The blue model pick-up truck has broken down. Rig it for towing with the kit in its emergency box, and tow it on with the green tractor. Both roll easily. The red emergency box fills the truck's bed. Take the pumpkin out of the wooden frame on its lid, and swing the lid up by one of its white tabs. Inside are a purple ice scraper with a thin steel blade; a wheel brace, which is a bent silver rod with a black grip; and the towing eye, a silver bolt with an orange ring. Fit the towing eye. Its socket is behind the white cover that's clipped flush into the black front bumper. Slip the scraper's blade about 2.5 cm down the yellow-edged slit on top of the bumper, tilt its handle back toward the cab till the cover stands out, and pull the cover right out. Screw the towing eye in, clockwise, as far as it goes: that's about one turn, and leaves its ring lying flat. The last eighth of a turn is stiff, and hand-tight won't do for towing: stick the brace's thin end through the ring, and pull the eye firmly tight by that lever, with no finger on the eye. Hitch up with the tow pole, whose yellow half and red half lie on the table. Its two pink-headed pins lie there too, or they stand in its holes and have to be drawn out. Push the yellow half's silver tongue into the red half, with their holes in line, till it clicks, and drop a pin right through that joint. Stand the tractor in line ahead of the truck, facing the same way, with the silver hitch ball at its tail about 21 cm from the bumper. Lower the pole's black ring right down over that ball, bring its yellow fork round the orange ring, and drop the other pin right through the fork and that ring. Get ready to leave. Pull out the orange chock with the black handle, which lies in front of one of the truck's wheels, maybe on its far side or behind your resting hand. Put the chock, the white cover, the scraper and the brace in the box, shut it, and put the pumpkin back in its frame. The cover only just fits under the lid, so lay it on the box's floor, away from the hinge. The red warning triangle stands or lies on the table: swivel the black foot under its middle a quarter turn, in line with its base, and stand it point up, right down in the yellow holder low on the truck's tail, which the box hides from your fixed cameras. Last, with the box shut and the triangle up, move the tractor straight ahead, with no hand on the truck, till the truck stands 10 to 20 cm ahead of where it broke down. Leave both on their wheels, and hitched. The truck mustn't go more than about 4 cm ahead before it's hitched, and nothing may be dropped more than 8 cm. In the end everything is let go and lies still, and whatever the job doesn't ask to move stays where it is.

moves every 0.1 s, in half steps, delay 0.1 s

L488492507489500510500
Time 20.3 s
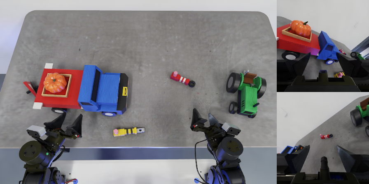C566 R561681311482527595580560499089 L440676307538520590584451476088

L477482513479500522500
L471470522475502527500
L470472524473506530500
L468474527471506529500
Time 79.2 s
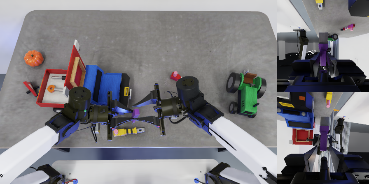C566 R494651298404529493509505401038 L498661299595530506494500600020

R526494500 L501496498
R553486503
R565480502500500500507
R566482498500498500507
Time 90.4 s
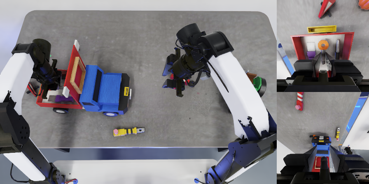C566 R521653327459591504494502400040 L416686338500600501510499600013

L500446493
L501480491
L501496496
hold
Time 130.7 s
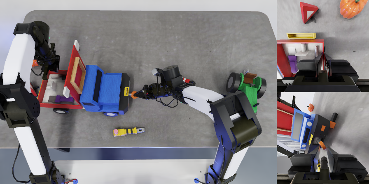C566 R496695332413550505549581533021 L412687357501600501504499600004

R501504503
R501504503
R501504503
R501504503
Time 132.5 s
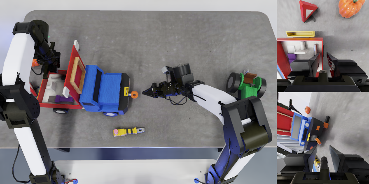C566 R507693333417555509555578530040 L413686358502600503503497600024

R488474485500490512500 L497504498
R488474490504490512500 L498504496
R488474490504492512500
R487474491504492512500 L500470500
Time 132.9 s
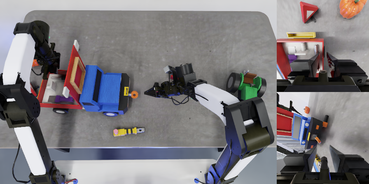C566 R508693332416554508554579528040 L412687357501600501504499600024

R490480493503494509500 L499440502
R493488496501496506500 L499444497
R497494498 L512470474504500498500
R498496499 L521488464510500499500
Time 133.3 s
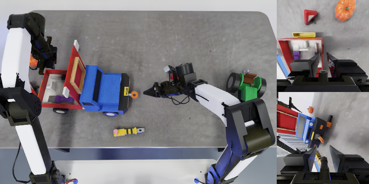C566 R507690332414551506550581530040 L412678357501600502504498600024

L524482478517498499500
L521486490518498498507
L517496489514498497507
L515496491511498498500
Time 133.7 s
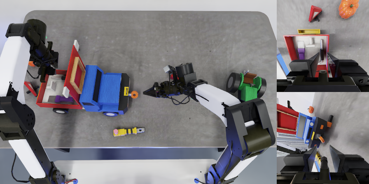C566 R507690331414550506550581531040 L415676351501600509504491600028

L516494494511498498500
L514494493509498497500
L514494493508498498500
L516496494508498498500
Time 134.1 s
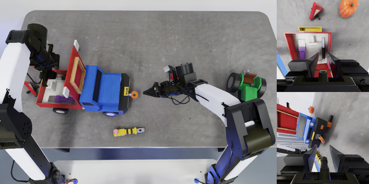C566 R507690331414550506549581531040 L417676349501599513504487599030

L513496494507498497500
L507494500506498499500
L506496502
L503498502
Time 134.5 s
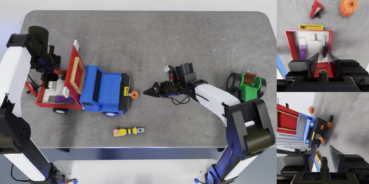C566 R507690331414550506549581531040 L419676347501599516503484599030

L502496501
L502496501
L502496501
hold
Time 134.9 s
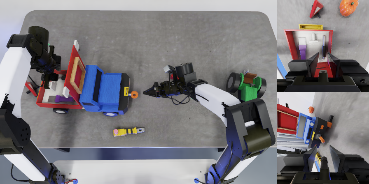C566 R507690331414550506549581531040 L419676347501599517503483599030

hold
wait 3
L503528507501498498500
L502556511
L502562516
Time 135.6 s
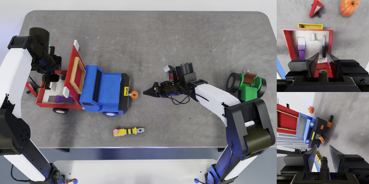C566 R507690331414550506549581531040 L419679348501598517502483598030

L502554516
L503546514
L501544513
L499526509
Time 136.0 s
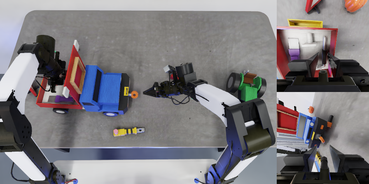C566 R507690331414550506549581531040 L420689350501598518502482598030

L499510504
L501504503501500498470
L501504503501500498470
L499502502500500500483
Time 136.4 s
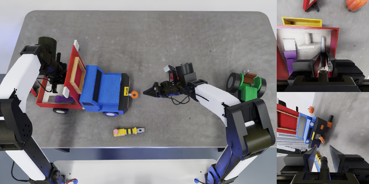C566 R507690331414550506549581531040 L420691350502598518502482598018

L499502502500498500484
L500502500500498500484
L500478500
L500452500
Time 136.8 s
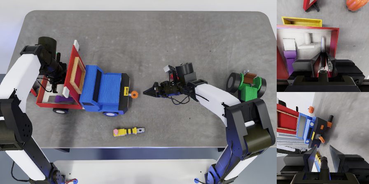C566 R507690331414550506549581531040 L420691350502598518501482598017

L500426500
L501416496
L500444493
L499478490
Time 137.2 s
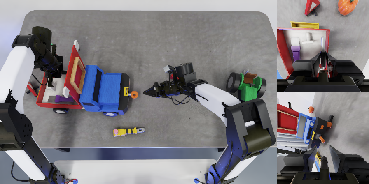C566 R507690331414550506549581531040 L420679352502598519501481598017

L500496493
L499496497
L499496497
L499496497
hold
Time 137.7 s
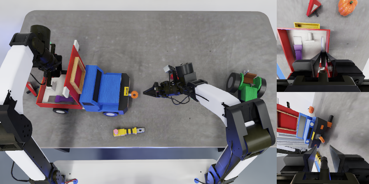C566 R507690331414550506549581531040 L419677351502598518501482598017

hold
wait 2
R496482488491502503500 L495496471502508494490
R495464475483504508500 L491494441502514489490
R493454467475504512500 L489492429503518488490
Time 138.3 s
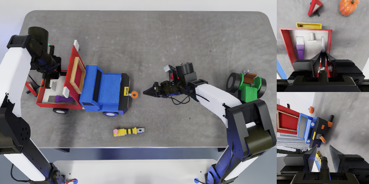C566 R506687330413549505549583529040 L419677347504598518502482598017

R495476478480504508500 L496498459504514491490
R496476476478504507500 L501496458504516491490
R495466471476506508500 L504492443504518486490
R493454467473506511500 L501486429505520484490
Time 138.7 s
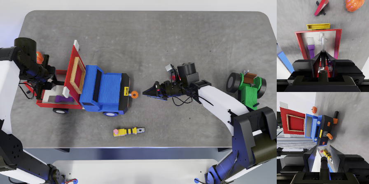C566 R505680326410544502544588517040 L418675336513597520509479597017

R495474478481504507500 L502492456504516491490
R497476479481504507500 L511490457507516490490
R496468473476504508500 L520482444509518487490
R493454467473504511500 L522474433511518483490
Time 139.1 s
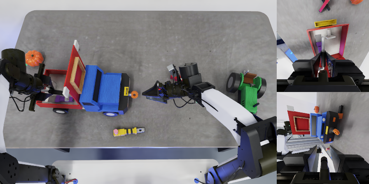C566 R504673321408539500539592506040 L418672325522595522516475595017

R493454467471506512500 L533472438512518482490
R493456467471506512500 L543468445512516482490
R492454468472506513500 L548464448513514480490
R495472482481504507500 L531480468509510487490
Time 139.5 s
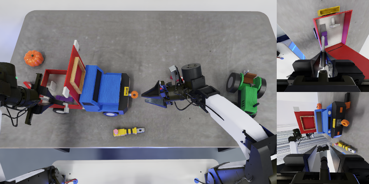C566 R503665316406533497533594491040 L423667315533591526521466592017

R495472482481506507500 L535480473509508487490
R495464478477506509500 L549472470511506483490
R493452471475506512500 L562462464513506480490
R495470482483504508500 L540478479507504486490
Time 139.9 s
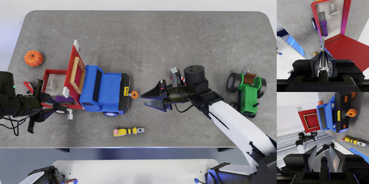C566 R502656310403526496526594477040 L432660308544584531522456587017

R495472482483504508500 L541480481507500486490
R495464478477506509500 L555474479509500482490
R494452472475506512500 L568462477514500475490
R497470483483504508500 L543476490508498484490
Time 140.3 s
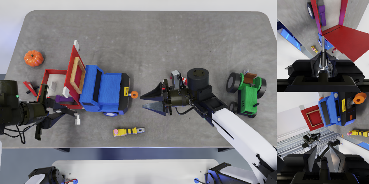C566 R501649306402519496519592465040 L442655303552578536518449584017

R494470484481504507500 L543476492508498484490
R494464477477506509500 L555472488511498479490
R493452474475508512500 L566462486515496477490
R496470488483506508500 L544474495511496483490
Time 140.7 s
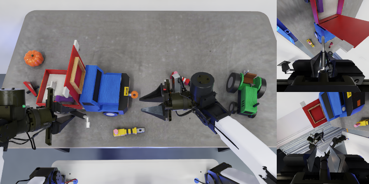C566 R500642301401513495514588454040 L452650299560569540512442581017

R496472488481506507500 L540474500511496483490
R496466481476508508500 L553470499512498482490
R495452475475508510500 L567458496518498476490
R496470488483508508500 L541470503513496484490
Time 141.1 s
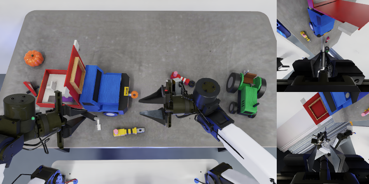C566 R499635297400507496508582443040 L462645297568559544505436577017

R496472488481508507500 L539468509513496484490
R495464482477508509500 L554464505517500482490
R494456480476508511500 L562456505519500479490
R495472489481506507500 L541464507515498484490
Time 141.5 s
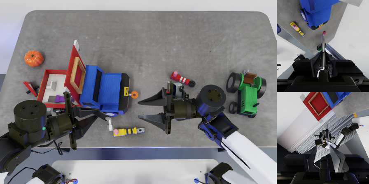C566 R498628292400501499502575434040 L472640296574548548499430572017

R498490499488506504500 L532470509513498487490
R499496504496504502500 L533474508512500489490
R499498504 L533474505512502489490
R499500504 L527478506511500490490
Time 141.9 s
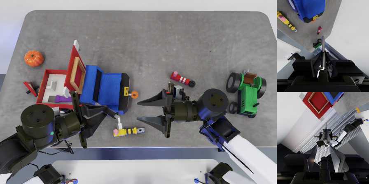C566 R498626291400499500499571430040 L479635297577539551494426567017

L523480505508500491490
L518484505507500493490
L515484503507502493490
L515486503507502493490
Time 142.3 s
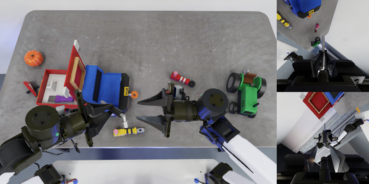C566 R498626292400499501498571430040 L482633297579534552491424564017

L516486501509502494490
L516486501509500494490
L511488502505500496490
L505492503
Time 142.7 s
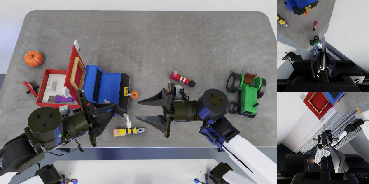C566 R498626292400499501498571429040 L485631297580531552490422562017

L502492501
L502492501
L502492501
L502492501
L502492501
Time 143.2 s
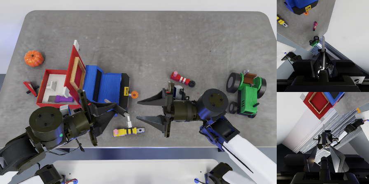C566 R498626292400499501498571429040 L485631298580531552490422562017

L501494498
L500496500
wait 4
R482498498499502502500
R464494496497502505500
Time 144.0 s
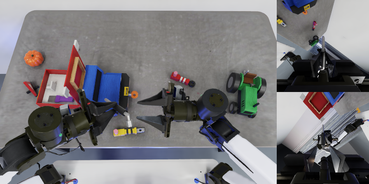C566 R497626292400499501498571429040 L485630298580530552489422561017

R459492497498504506500
R462490499500506507500
R476488501501504506500
R481490504
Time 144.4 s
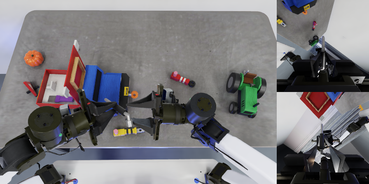C566 R490626290400496502496569428040 L485630298580530552489421561017

R481490504
R482492502
R489494502
R489494502
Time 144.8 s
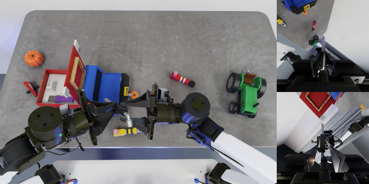C566 R486625291400496503495569428040 L485630298580530552489421561017

R487494501
R486494500
R484494502
R489494502
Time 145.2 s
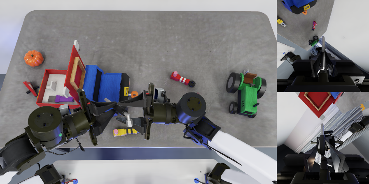C566 R484625291400496503495569428040 L485630298580530552489421561017

R496494502
R500494500
R500496500502500501460
R500496500502500501460
